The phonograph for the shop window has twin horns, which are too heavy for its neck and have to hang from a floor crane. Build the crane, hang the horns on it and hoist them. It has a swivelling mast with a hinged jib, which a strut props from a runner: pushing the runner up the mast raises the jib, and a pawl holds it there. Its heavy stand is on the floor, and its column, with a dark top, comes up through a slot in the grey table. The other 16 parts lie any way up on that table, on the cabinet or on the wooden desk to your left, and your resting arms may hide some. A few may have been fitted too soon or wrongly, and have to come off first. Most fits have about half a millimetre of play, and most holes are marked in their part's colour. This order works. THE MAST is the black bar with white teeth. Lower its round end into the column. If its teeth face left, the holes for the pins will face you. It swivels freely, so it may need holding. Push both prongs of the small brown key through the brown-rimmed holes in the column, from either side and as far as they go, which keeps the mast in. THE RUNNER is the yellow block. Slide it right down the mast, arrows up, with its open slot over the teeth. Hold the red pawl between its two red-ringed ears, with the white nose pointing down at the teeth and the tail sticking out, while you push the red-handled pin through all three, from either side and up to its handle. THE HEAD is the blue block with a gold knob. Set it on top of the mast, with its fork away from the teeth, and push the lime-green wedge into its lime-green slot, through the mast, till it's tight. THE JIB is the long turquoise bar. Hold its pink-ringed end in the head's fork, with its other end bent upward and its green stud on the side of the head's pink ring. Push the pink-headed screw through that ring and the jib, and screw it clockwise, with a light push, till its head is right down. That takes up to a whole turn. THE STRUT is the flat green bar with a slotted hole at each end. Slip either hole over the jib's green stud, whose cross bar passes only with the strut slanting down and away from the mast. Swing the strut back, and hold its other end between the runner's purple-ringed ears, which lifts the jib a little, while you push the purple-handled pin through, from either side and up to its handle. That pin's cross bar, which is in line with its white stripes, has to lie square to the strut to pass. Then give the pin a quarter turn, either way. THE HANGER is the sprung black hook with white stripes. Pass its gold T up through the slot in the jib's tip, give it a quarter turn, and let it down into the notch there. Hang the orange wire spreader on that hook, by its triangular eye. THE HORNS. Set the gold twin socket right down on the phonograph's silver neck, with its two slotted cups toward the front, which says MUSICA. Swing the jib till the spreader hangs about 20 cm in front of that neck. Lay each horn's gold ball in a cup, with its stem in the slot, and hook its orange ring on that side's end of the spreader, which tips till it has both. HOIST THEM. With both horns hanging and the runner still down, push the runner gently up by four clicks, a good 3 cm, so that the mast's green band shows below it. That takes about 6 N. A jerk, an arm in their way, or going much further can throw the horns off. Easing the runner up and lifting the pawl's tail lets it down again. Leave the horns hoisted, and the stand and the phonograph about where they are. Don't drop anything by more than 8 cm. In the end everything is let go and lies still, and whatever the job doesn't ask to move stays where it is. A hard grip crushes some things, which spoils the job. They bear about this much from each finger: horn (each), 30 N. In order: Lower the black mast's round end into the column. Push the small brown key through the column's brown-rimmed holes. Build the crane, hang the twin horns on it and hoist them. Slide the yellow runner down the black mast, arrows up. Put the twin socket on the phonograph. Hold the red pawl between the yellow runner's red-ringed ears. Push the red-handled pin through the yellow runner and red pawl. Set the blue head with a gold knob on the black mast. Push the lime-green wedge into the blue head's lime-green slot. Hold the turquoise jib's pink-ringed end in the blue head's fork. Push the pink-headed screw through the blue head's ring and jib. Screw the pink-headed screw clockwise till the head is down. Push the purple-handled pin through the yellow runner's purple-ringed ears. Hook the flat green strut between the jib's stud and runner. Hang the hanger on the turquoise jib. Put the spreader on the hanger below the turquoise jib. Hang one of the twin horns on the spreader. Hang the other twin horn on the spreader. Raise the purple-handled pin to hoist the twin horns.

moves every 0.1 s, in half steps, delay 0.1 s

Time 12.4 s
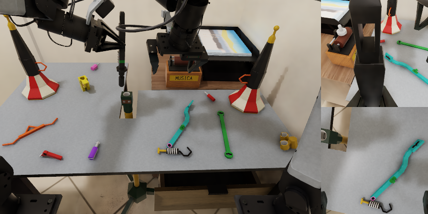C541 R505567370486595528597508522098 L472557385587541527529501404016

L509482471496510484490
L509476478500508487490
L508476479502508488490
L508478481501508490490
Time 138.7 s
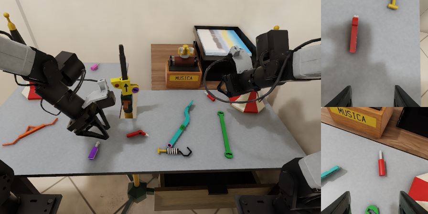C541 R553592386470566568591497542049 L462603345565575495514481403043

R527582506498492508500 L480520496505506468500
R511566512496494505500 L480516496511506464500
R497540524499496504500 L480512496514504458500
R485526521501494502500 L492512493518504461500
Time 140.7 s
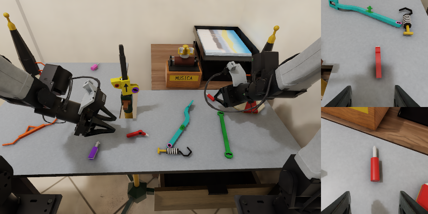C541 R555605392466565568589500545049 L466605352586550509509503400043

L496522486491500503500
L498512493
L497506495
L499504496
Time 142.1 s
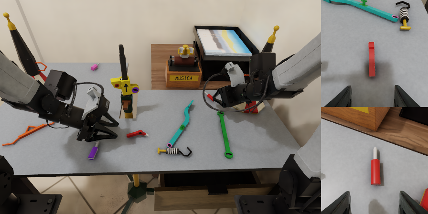C541 R552609396464565567589501546049 L470609351586550508506504400044

R486532531 L538526505491496502500
R491524529 L531522507493494502500
R495520524 L524516509496494501500
R500512515 L516508509496494501500
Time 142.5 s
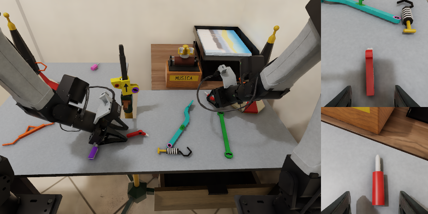C541 R550613400464565567589501546049 L475612352586551507506503400044

R500510513 L514506510496494501500
R500508513 L515502513
R498510514 L518500516
R501508511 L516498517
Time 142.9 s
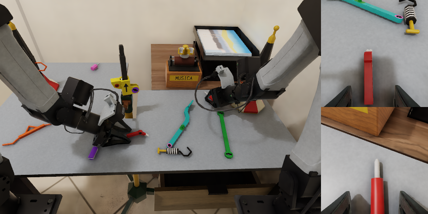C541 R549615401464565567589501546049 L477615351585552506507500400044

R502506507 L510496515
R503502503 L505496512
R504502501 L503496509
R504502501 L502496507
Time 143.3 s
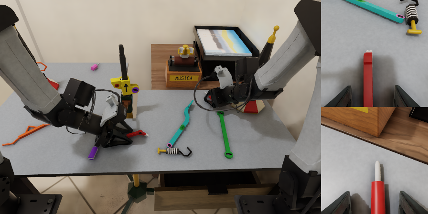C541 R549615402464565567589502546049 L478615352585551507508501400044

R504502501 L503498505
R504502499 L503498505
R502502499 L501498504
L501498504
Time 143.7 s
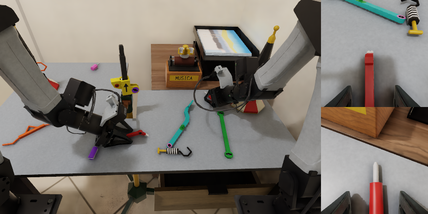C541 R549615402465565568589501545049 L478615352585551507508501400044

hold
hold
hold
L502498501
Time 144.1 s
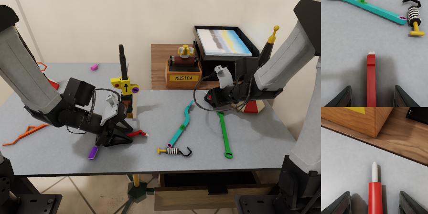C541 R549615402465565568589500545049 L478615352586551508509501400044

L504498501502502501500
hold
L501498504500500500500
R501502498500498500460 L501498504500500500460
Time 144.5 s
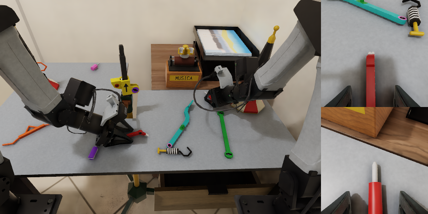C541 R549615402465565568589500545039 L478615352585551508509501400032

R501502498500498500460 L501498504500500500460
R501502498500498500472 L501498504500500500480
R501502498500498500488 L501496504502500501493
R501502498500498500489 L501496504502500501494
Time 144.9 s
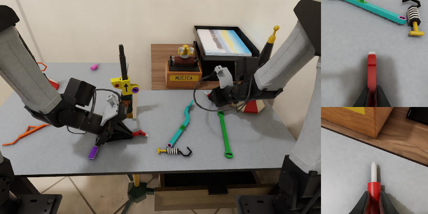C541 R549615402465565568589500545012 L478615352585551508509500400007

R501502498500498500489 L501496504502500499494
R501504498500500500489 L501498504
L501498504
R501504496 L501498502
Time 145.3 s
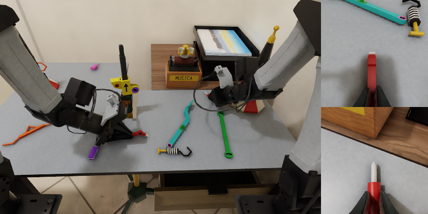C541 R549615403465564568589500545012 L478615352585552508509500400007

R501504496 L501498502
R499502496
R499502496
R499502496
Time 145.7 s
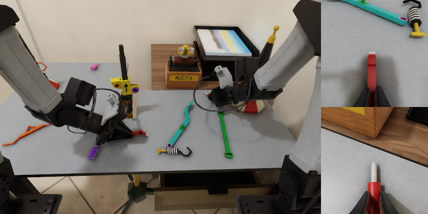C541 R549615403465564568589500545012 L478614352586551508509501400007

R501502496
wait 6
R498488499502498501490 L499490502
R499474502504498499490 L501478504502500499494
R499460502 L501462504
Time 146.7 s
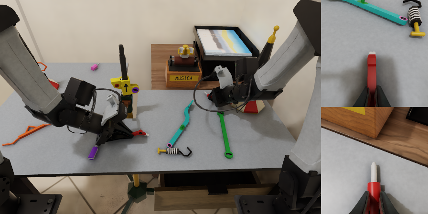C541 R549615402465565568589500546012 L478615352585552507509500400008

R498444506 L502446507505500497493
R476434497505502504490 L496424522506498500493
R455426491506506508490 L487412536503494503493
R441428482503510511490 L482402545507492504493
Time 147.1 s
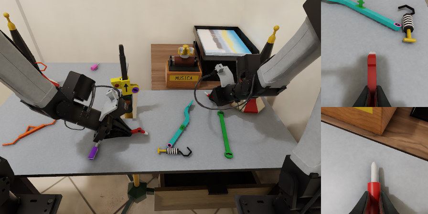C541 R546610398463566565588502547012 L477608351584555504509494401008

R436442477500514515490 L467418547505490510493
R436450477499518516490 L454440541502488515493
R434456476499520518490 L445454536499488518493
R458464487500520515490 L459464532505492512493
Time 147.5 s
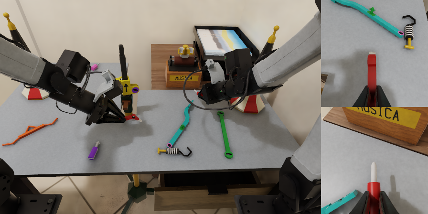C541 R533605391459566563588510547012 L471599355578562504516486402008

R459460492501520517490 L457460539514494510493
R453454490503522518490 L446460542513494512493
R434446483504520522490 L433456549514492515493
R452450494507518519490 L448460543517496511493
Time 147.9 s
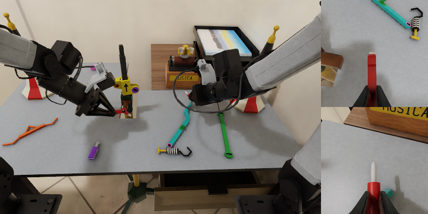C541 R523603386457565563589517543012 L463596360573568507523485404008

R454454493504520522490 L446464540519498512493
R447456488501520523490 L439466538517498513493
R430452481503520526490 L427464543518496516493
R450454493504518522490 L444472535517498513493
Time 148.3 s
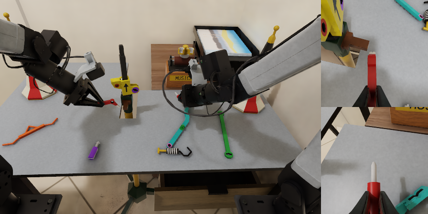C541 R512600380453563562588527539012 L452591366568573513527491404008

R452454492503520524490 L454474534514502515493
R448452487501520525490 L459474534510502515493
R430450475502518530490 L454470543511500518493
R449452489503518526490 L463478533511500514493
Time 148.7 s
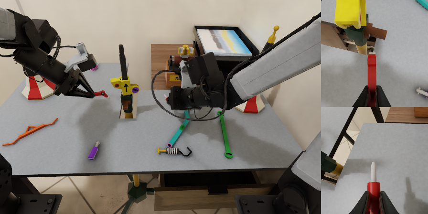C541 R503599374450561562587534536012 L447588370563576515528496404008

R451450490502518528490 L482486524508500509493
R446448486500518529490 L500494515503500505493
R430444477499516533490 L511496512
R445446490500516529490 L509494511
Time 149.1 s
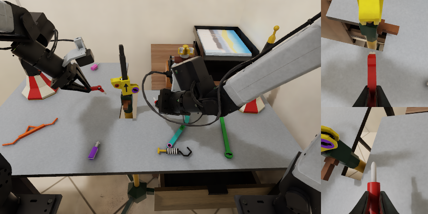C541 R495598368446559560584543532012 L446587373560578517528499404008

R442440491501518532490 L516492509
R433436488500518534490 L520492510
R418432480497516537490 L524492509502500499493
R435440493499516533490 L519492508
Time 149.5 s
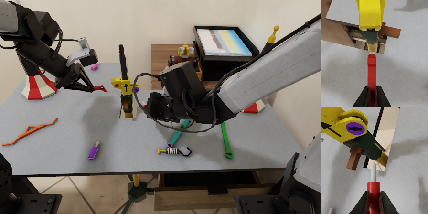C541 R486595361441555559579554529012 L448587374560578517527500404008

R437444502497516530490 L511492505
R436446506495514530490 L505492504
R429444506495512530490 L505492504
R435446508496512528490 L505492506
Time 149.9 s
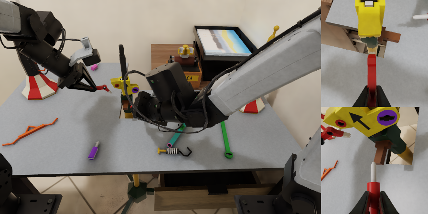C541 R477592357437552557574563524012 L449587374560578517528500404008

R450450512499512523490 L503492505
R465454525503510518490 L503494505
R475458536504510514490 L501496502
R477458541504508514490
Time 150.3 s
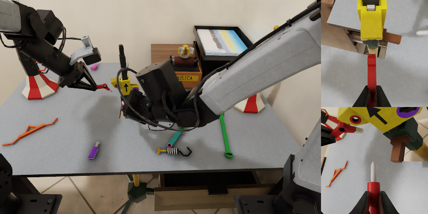C541 R473591357436551557572566521012 L450586375560578518528500404008

R479460542505508512490
R483460537505506512490
R477462535505506512490
R475462534507506511490
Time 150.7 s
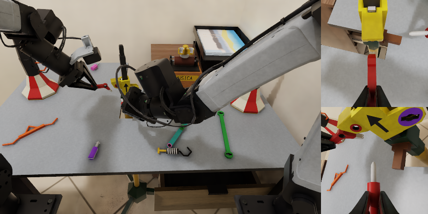C541 R473591360436551557571567520012 L450586375560578518528500404008

R473462536507506511490
R475460534507506511490
R478458531507506511490
R481460528507506511490
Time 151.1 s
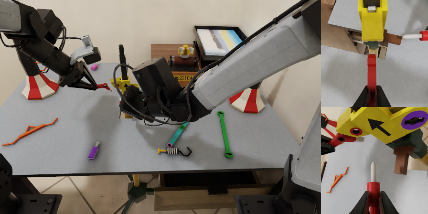C541 R471591361436551557571567520012 L450586375560578518528500404008

R484460525507506511490
R484462525507506511490
R484462525507506511490
R484462525507506511490
R490468520506506508490
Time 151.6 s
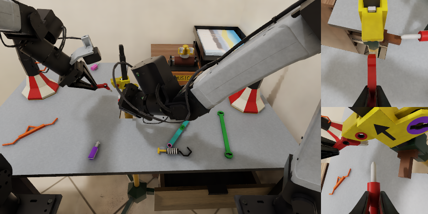C541 R470588363435548558569569521012 L450586375560578518528500404008

R496482513503504503490
R500492508
R500496506
hold
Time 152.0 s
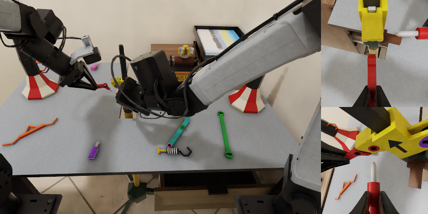C541 R469586364435546560568570521012 L450586375560578518528500404008

hold
hold
hold
L502500499
L504500499
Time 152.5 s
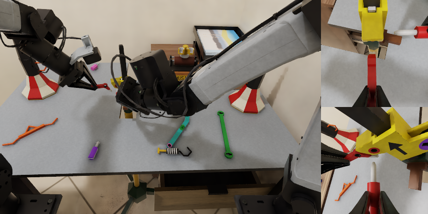C541 R469586364435546560569570521012 L450586375560578518528500404008

L510500501
L514500502
L512498503
L505498506
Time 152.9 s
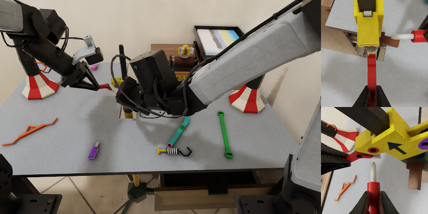C541 R469586364435546560569569521012 L452586375560578517527500404008

L500500506
L499500504
hold
hold
hold
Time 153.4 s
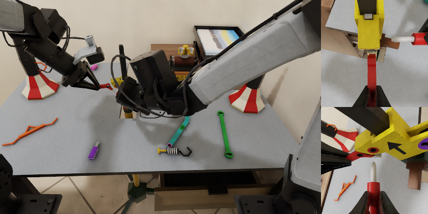C541 R469586364435546560569569521012 L452586375560578517528500404008

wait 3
L503500503
L505500504502500499493
L505500504
L504500499
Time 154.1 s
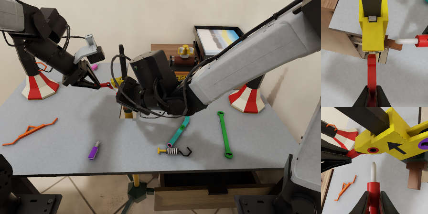C541 R469586364435546560569569521012 L452585376560577519528502404008

L504502495
L504502495
L504502495
L501502496
hold
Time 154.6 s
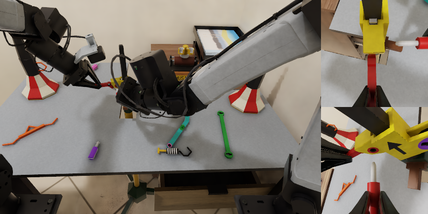C541 R469586364435546560569569521012 L453585376561577519528502404008

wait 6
L491504489
L484506483498498499493
L484504485
L495492496
L500484506
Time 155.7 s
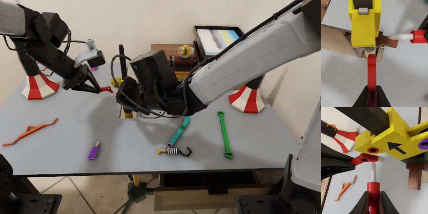C541 R469586364435546560569569521012 L452588374560578517528499404008

L502484509
L500484508
L497482510
L497484510
L497482510
L497482510
L500484508
L505484510
L512486508504502499493
L512490508
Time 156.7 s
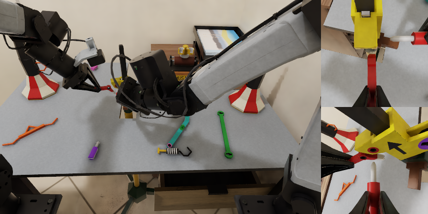C541 R469586364435546560569569521012 L452587375560578518528500404008

L505494506
L499498502
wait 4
L505498504
L510498507500500500493
L512500508
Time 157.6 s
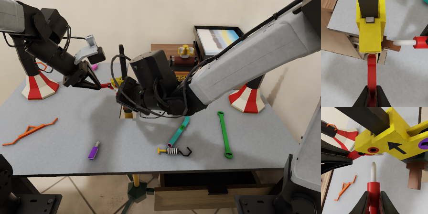C541 R469586364435546560569569521012 L453585376561577519528502404008

L515504505
L519508506
L522508509
L523506507
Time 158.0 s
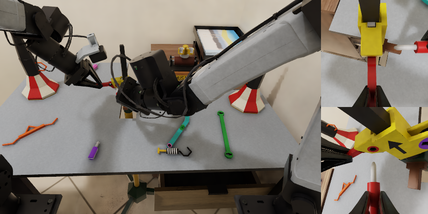C541 R469586364435546560569569521012 L454585376560577519528502404008

L523506507
L522508509
L521510508
L513512504
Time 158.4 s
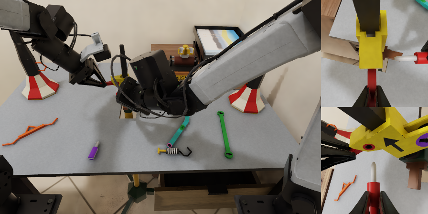C541 R469586364435546560569569521012 L458584377561577519528502404008

L506512502
L505510504
L505512504
L505512504
L503512503
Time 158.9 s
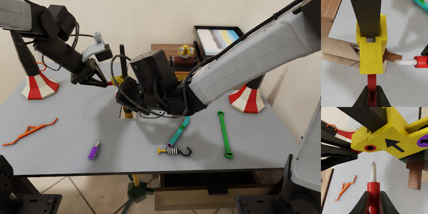C541 R469586364435546560569569521012 L458585377561577519528501404008

L504510501
L502506501
hold
hold
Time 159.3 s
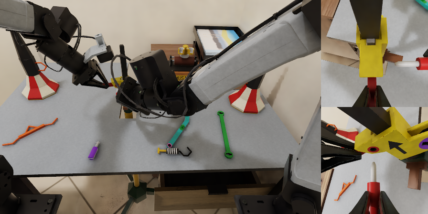C541 R469586364435546560569569521012 L458586377560577519528501404008

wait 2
R501500502499502502490
R501500504
R501498511497502503490
R500498515494502505490
R498498514494502505490
R498500508
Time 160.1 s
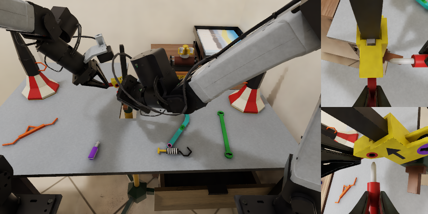C541 R469585367435546561568571519012 L458586377560577519528501404008

R498500501499500502490
hold
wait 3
R497502503501498498490
R495502509
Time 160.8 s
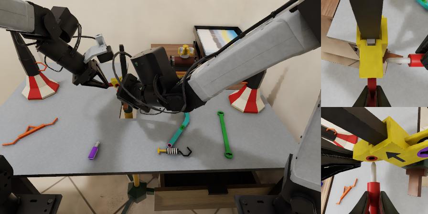C541 R469586367435546560568571518012 L458586377560577519528501404008

R494500513
R495498515
R497498510
R498496508502500501490
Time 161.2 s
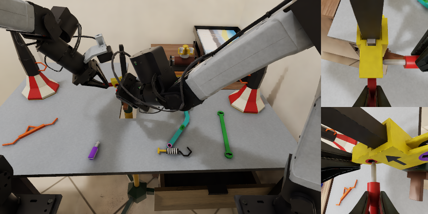C541 R468586368434546559567572518012 L458586377560578519529501404008

R500494508
R502494509
R502494509
R500494508
R500494508
R502494509
R502494509
R502494509
R500494508
R500494508
R500494508
R502494509
R502494509
R502494509
R501498504502502501490
R500502500500500500490
R510498486501502498490
R518494474503502497490
R515490484
R512488493502502501490
